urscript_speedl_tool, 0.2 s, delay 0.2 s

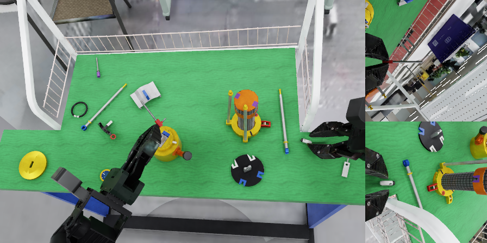R 178 842 293, -63 72 28, 39 -1 92, 22. L -176 702 292, 47 6 88, 63 -72 -29, 5. Camera 874, -15 91 39, 99 16 0

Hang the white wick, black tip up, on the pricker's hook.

speedl(in_tool([-0.001, -0.002, 0.000, 0.00, 0.00, 0.00]), a=5) # right
rq_move(194) # right
speedl(in_tool([0.000, 0.000, 0.000, 0.00, 0.00, 0.00]), a=5) # left
rq_move(255) # left
